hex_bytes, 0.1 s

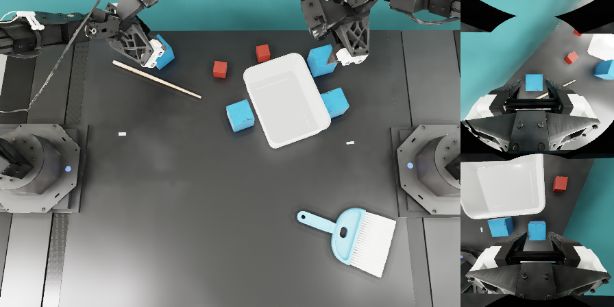R 202 736 422, -25 97 -6, -26 -1 96, 58. L -188 736 450, 43 82 37, 66 0 -75, 58. Camera 815, -2 97 24, 100 2 0

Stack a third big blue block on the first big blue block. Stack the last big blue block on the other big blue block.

7E77FF8588008008000037CC80184A800800800001
